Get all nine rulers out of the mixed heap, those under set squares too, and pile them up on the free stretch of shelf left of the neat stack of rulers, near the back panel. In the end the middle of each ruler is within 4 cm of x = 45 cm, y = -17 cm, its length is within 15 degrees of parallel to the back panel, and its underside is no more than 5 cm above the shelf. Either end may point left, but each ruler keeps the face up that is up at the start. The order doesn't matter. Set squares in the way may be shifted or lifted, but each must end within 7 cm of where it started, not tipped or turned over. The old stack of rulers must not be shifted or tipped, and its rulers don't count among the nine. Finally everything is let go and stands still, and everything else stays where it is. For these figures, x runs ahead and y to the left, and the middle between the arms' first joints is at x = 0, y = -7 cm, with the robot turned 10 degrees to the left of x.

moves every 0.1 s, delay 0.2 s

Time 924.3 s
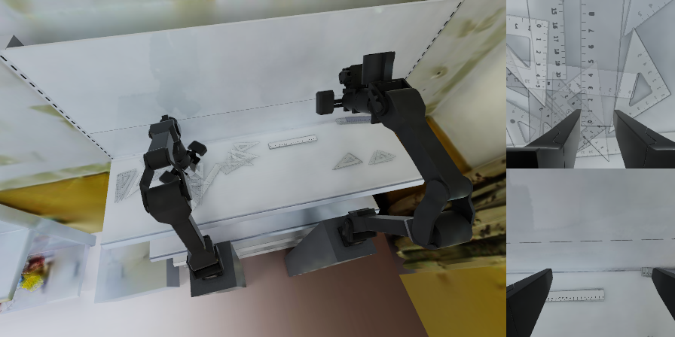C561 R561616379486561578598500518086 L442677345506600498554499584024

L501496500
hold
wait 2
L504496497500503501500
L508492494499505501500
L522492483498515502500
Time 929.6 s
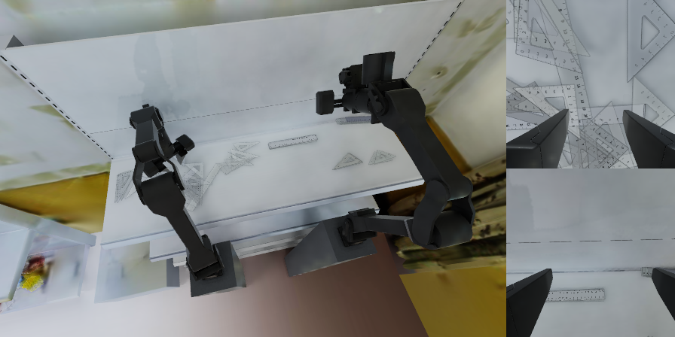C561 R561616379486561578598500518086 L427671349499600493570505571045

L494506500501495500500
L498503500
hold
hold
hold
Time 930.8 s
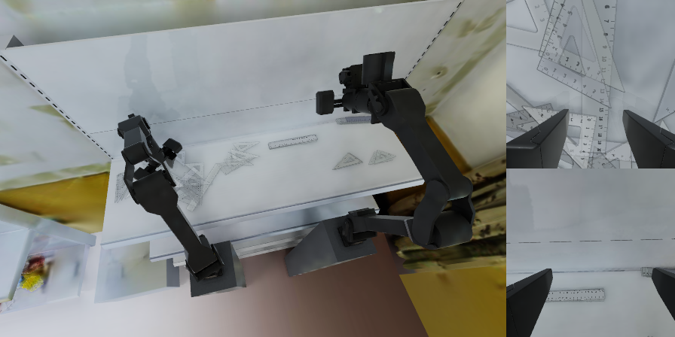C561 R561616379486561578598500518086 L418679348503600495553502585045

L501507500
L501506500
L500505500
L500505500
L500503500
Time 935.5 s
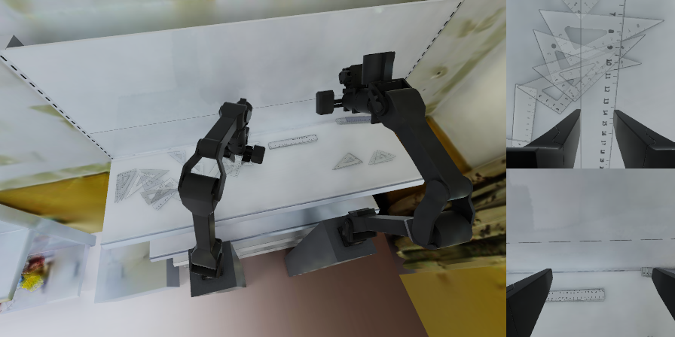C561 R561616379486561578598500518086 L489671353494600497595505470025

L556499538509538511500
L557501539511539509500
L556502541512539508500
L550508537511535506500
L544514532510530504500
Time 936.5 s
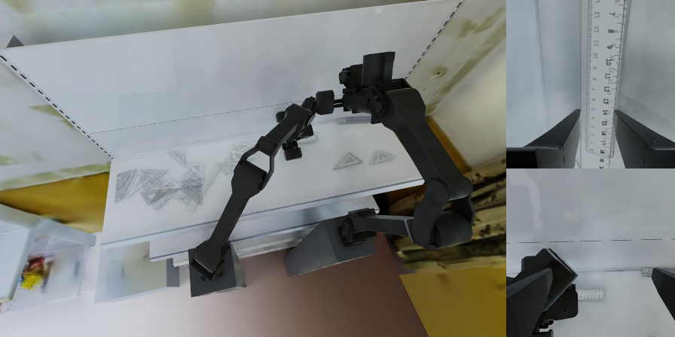C561 R561616379486561578598500518086 L530679382488592536520538410027

hold
hold
hold
L498493499
L496486498
L482482486498495499500
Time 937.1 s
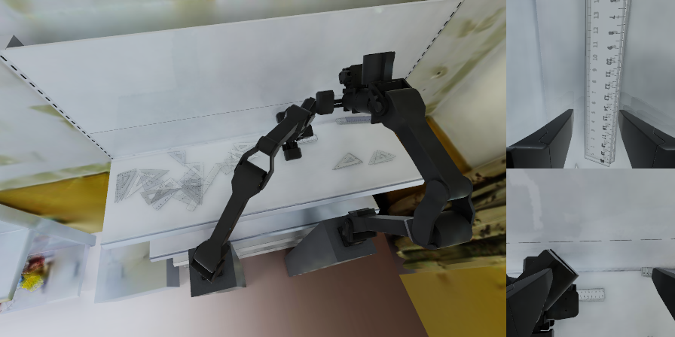C561 R561616379486561578598500518086 L530680382488592536519538410037

L467480474496490499500
L452489462494486498500
L445496456493484497500
L442501453492483497500
L442501453493483497500
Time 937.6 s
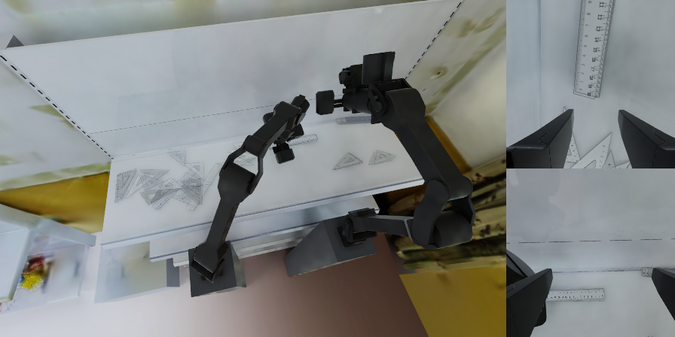C561 R561616379486561578598500518086 L516672371484594529533533411037

L442500453494483496500
L442500453494483495500
L442500453494483495500
L442500453494483495500
L442500453494484494500
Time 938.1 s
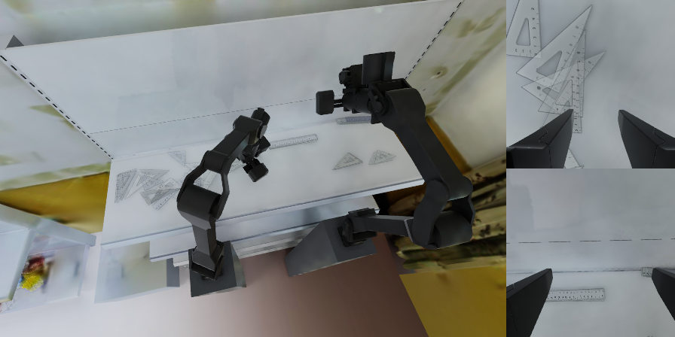C561 R561616379486561578598500518086 L487670347485598513560520422037

L442500453494484494500
L443501453495484494500
L443501453495483494500
L450505459496485494500
L456509464497487494500
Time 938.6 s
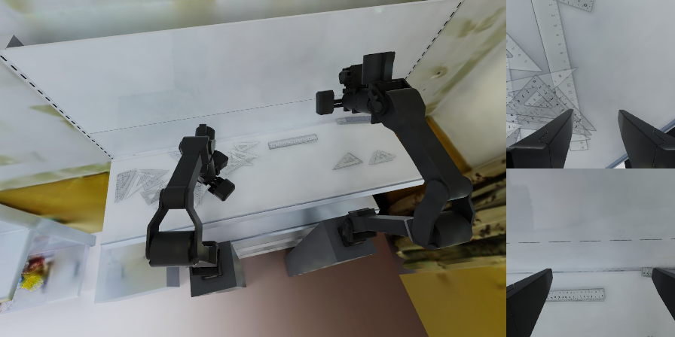C561 R561616379486561578598500518086 L459670324493600501582507443037

L472512477499492497500
L485513488500496498500
L497508497
L499503499
hold
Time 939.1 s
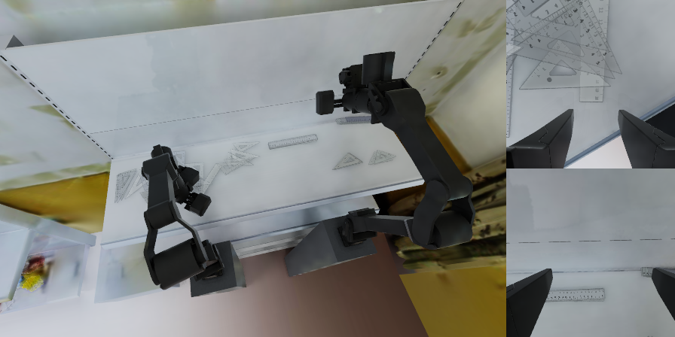C561 R561616379486561578598500518086 L444674312500600497590499456037

hold
hold
L499507499
L498514499
L499518500
L500518500
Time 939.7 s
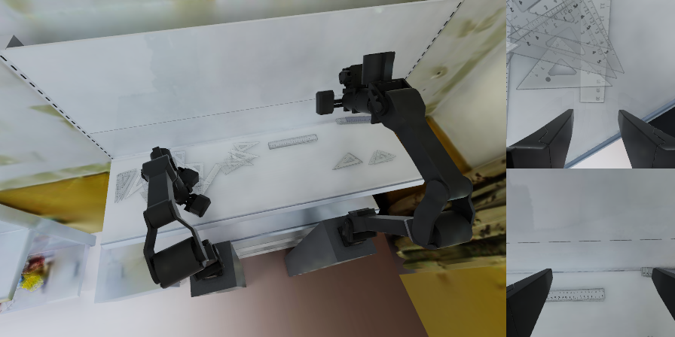C561 R561616379486561578598500518086 L443675312500600497590499456037

L500514500
L500510500
L500507500
L500505500
L500505499
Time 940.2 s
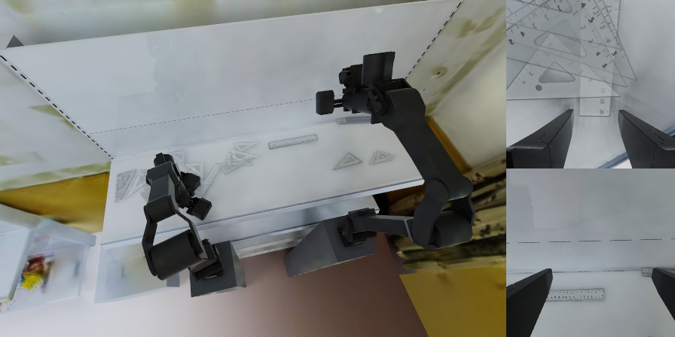C561 R561616379486561578598500518086 L443683311500600497590499457037

L500504500
L500502500
hold
hold
hold
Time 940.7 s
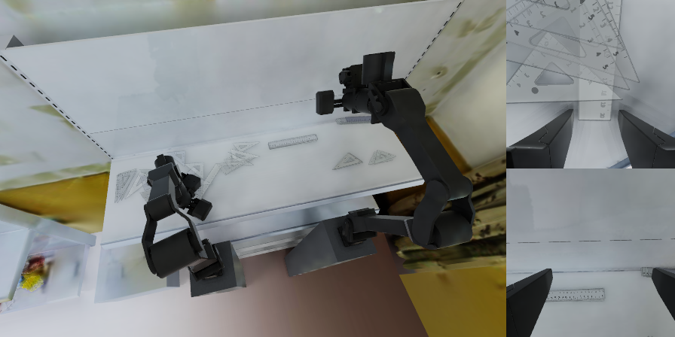C561 R561616379486561578598500518086 L443684311500600497590499457037

L500501500500500500495
L500501500500500500495
L500501500500500500492
L501501500499500500492
L501501499499500500492
L501501499500500500492
L501501499500500500495
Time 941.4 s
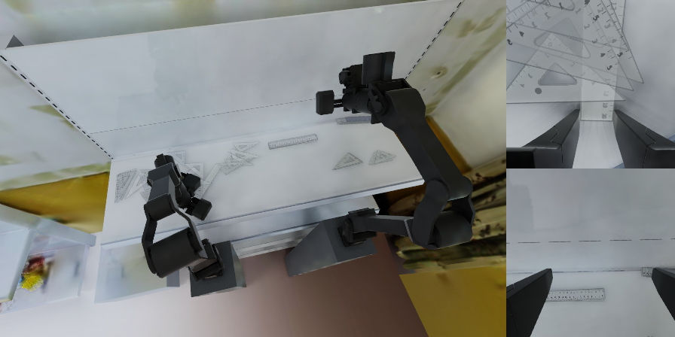C561 R561616379486561578598500518086 L443684312499600498590500457026

L501501499499500500495
L499500494499500499506
L496498489
L496495489499500498500
L498492492499500498500
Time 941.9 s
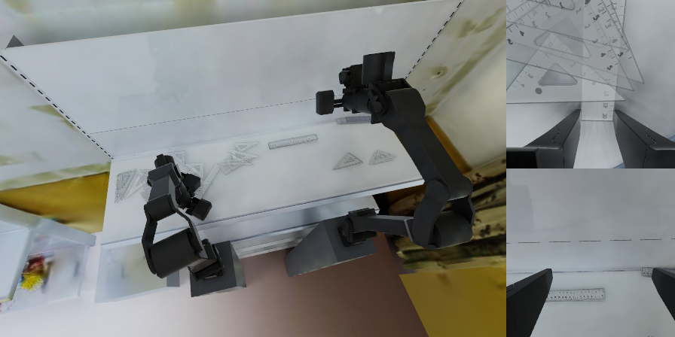C561 R561616379486561578598500518086 L443684312499600498590500457025

L501486496496500491500
L503481497493500485500
L506481497493500485500
L508485496495500489500
L511489495497500494500
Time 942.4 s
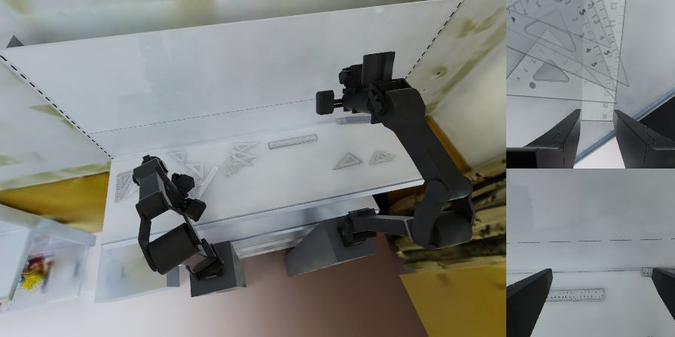C561 R561616379486561578598500518086 L442679307512599491589486458025

L514491494498500496500
L517493493
L518495492499500498500
L516497493
L515498493
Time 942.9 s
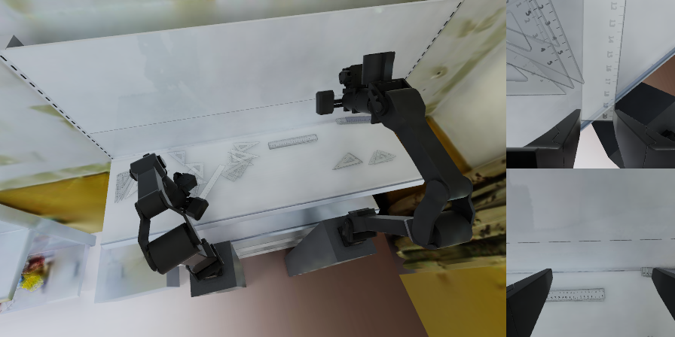C561 R561616379486561578598500518086 L448673305524596486587473458025

L509499496
L503500499
hold
hold
L502495503501501501500
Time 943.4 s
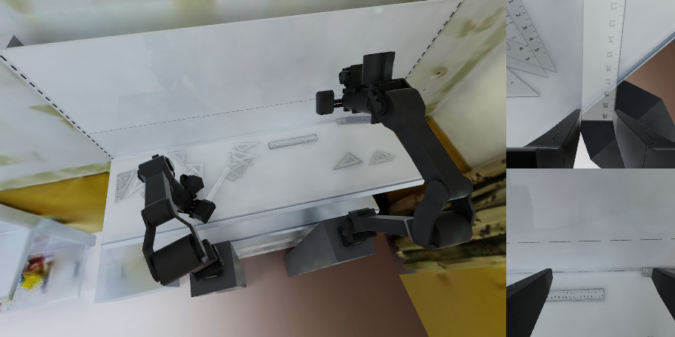C561 R561616379486561578598500518086 L454672302525596485587471459025

L504490505501502501500
L514488518502506504500
L523490529503509506500
L534494541506513508500
L539497548507516510500
L543499551507517510500
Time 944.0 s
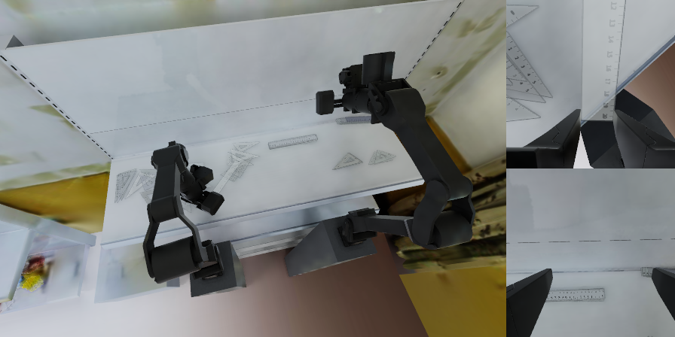C561 R561616379486561578598500518086 L461668311518597486583478449025

L543499552508517510500
L542499552509517509500
L543499553510517508500
L543500553510516508500
L543500553510517507500
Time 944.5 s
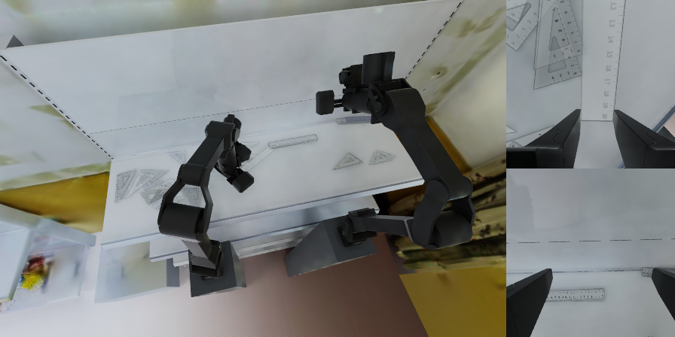C561 R561616379486561578598500518086 L482669335499600497566498425025

L543499552511517507500
L543499553511517506500
L543500553511517505500
L544500553512517504500
L536508544510514504500
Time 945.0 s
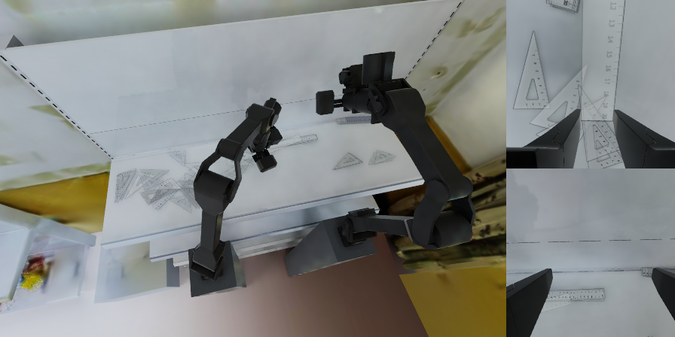C561 R561616379486561578598500518086 L503670361489598516540519411025

L529514536508511503500
L517517520504507502500
L507513510502504501500
L501507503501501500514
L500503501501500500514
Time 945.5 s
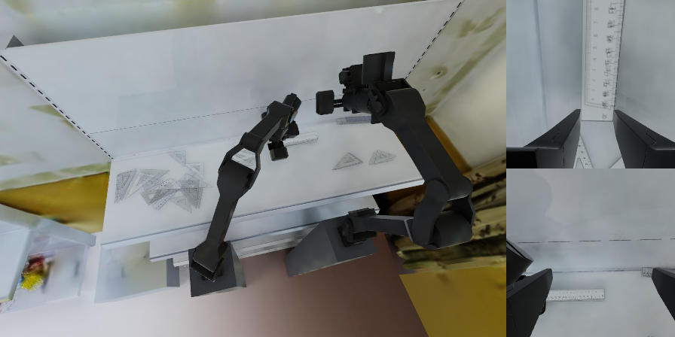C561 R561616379486561578598500518086 L517677378489595530520532407025

L499500501501500500509
hold
hold
hold
hold
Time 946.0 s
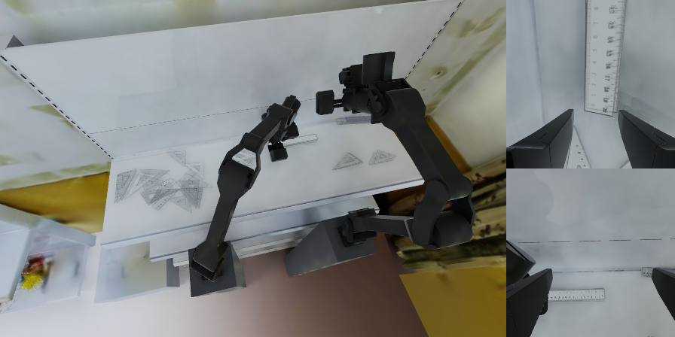C561 R561616379486561578598500518086 L517678379490595531520533408037

L499493499500499500496
L496487497
L480482488498496499500
L465482479497493499500
L449491468495491499500
L442498463494489498500
L439501460494489498500
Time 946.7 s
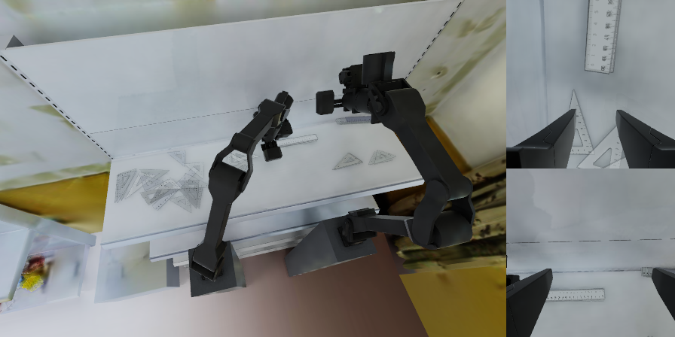C561 R561616379486561578598500518086 L510672374489595528525530408033

L437500461495488498500
L438500461495488497500
L438501461494489497500
L438501461495489497500
L438500460495489497500
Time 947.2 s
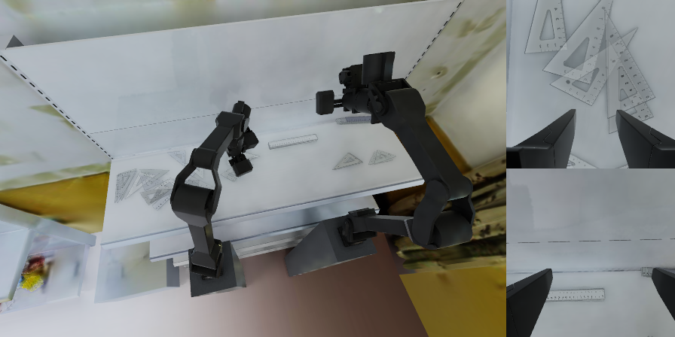C561 R561616379486561578598500518086 L477670353488598516546520413033

L439500460495488497500
L439500461495488496500
L439500461496489496500
L438500461496489496500
L438501461495489496500
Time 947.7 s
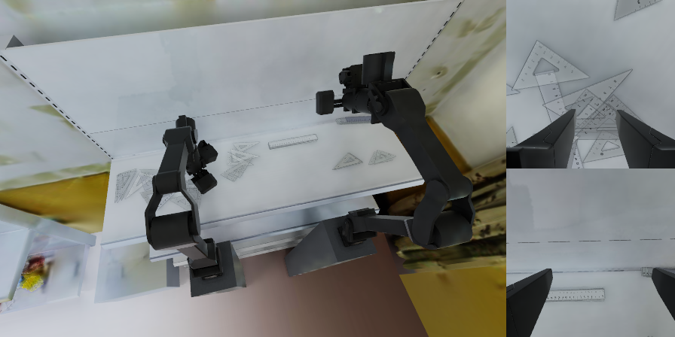C561 R561616379486561578598500518086 L447669334492599506563510423033

L439501461496489496500
L446505465497490496500
L453510470497491496500
L471512482498495497500
L484513490499497499500
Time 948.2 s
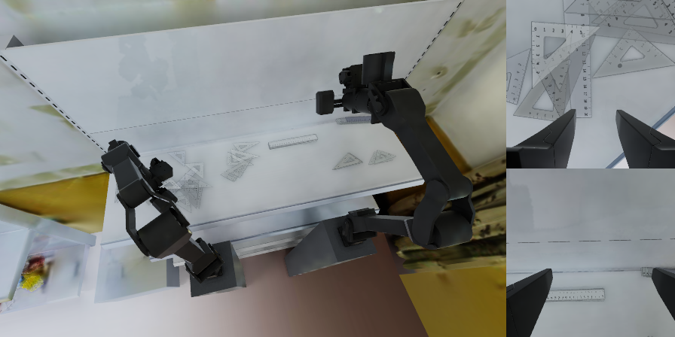C561 R561616379486561578598500518086 L418670316499600499577500436033

L495508497
L499503499
hold
hold
hold
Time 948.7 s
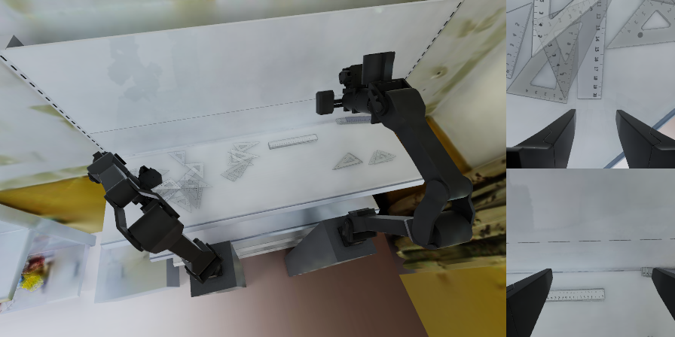C561 R561616379486561578598500518086 L412674312501600498579498439033

hold
L494507496
L489514491
L489518491
L492518494
L496513498
L499510499
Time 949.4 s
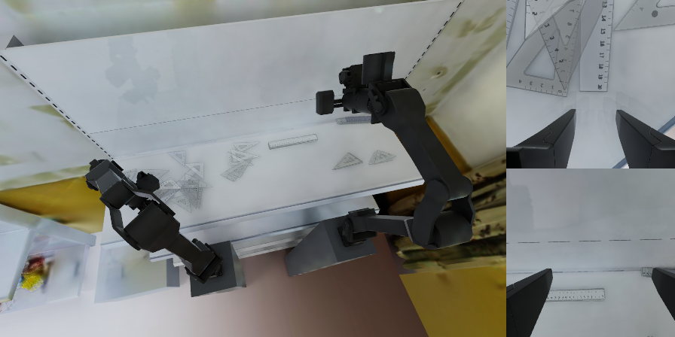C561 R561616379486561578598500518086 L409679309501600498579498439033

L500506500
L500506500
L500504500
L500504500
L504503505
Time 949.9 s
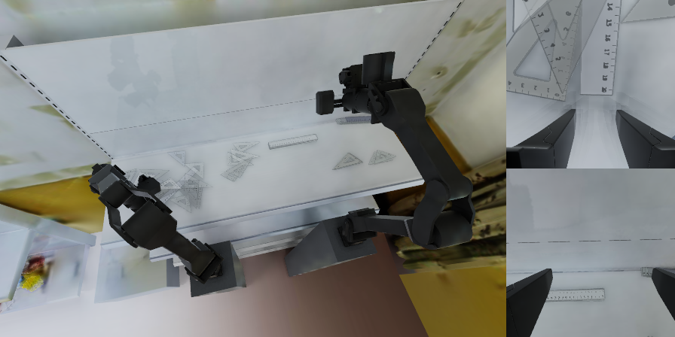C561 R561616379486561578598500518086 L408683309501600498579498439033

L507502509
L508501511
L508500510
L505501507
L501502503
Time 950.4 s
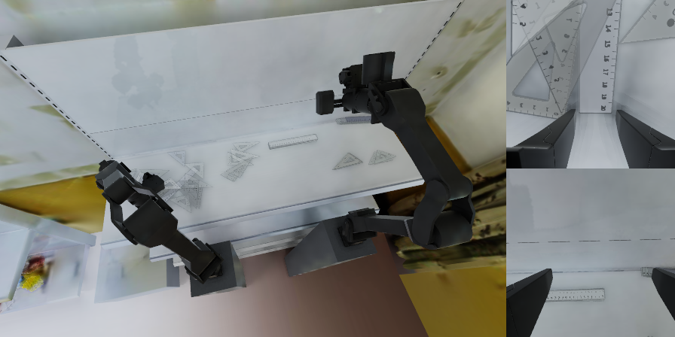C561 R561616379486561578598500518086 L411684312501600497579498439033

L499502500
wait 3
L500501500500500499495
L500501500500500499495
L500501500500500500492
L500501500500500500492
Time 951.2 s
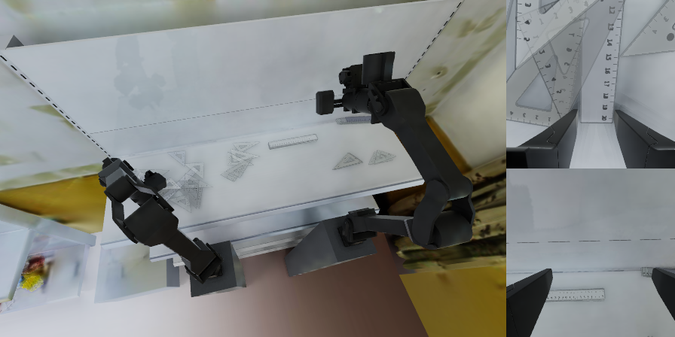C561 R561616379486561578598500518086 L412684314501600498579498439028

L501501499500500500495
L501501499500500499492
L501501499499500500495
L501501499499500500495
L501497499497500496506
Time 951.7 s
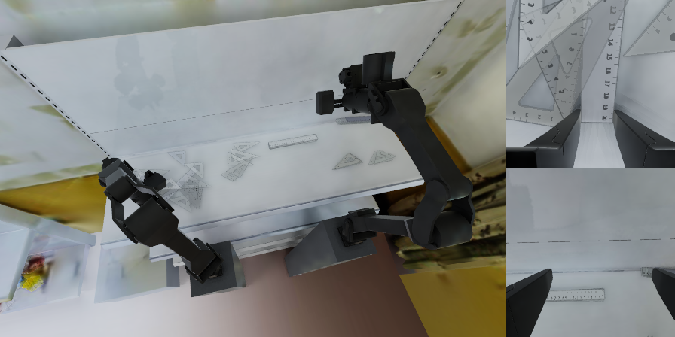C561 R561616379486561578598500518086 L411684314500600499579499439025

L502492498495500493500
L502487498492500491500
L501483499492500490500
L502483499492500488500
L502482499491500488500
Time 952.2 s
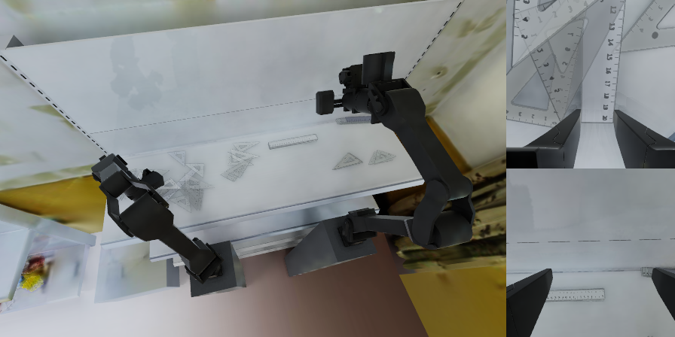C561 R561616379486561578598500518086 L412681313510599490578486440025

L502485499492500490500
L501487500494500492500
L500492500497500496500
L499496501
hold
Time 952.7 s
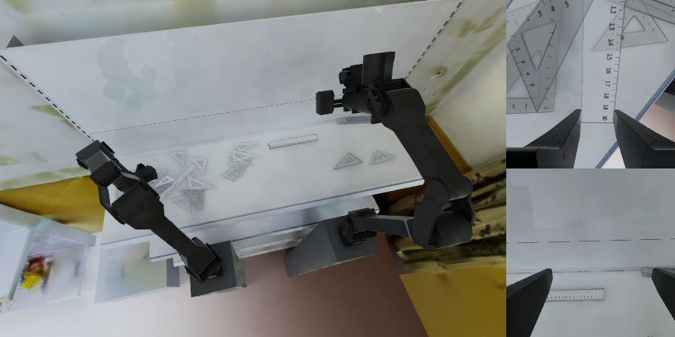C561 R561616379486561578598500518086 L413674312527593477574464443025

hold
hold
L499495501
L499491501501500501500
L500487500502500503500
L501486499503500503500
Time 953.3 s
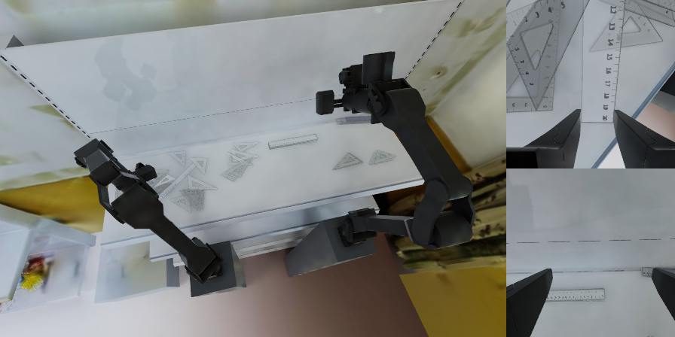C561 R561616379486561578598500518086 L413673312528593477574464443025

L503488498503501504500
L505491496503500504500
L504495498
L501498499
hold
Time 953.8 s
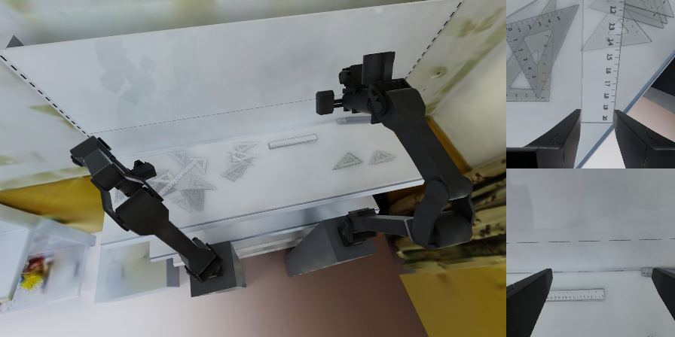C561 R561616379486561578598500518086 L414668312523596481575470441025

hold
L505499504500501501500
L509498507501502501500
L525498517503505503500
L538499524504507505500
L551500533506510507500
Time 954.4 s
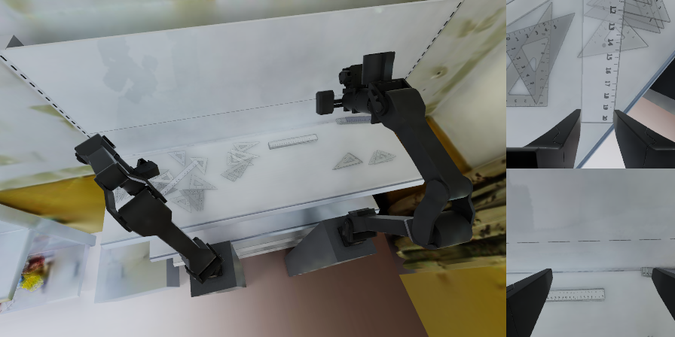C561 R561616379486561578598500518086 L417667313521596481575472440025

L557500537507511507500
L560499539508511507500
L560500540509511506500
L560500540509511506500
L560500540509511506500
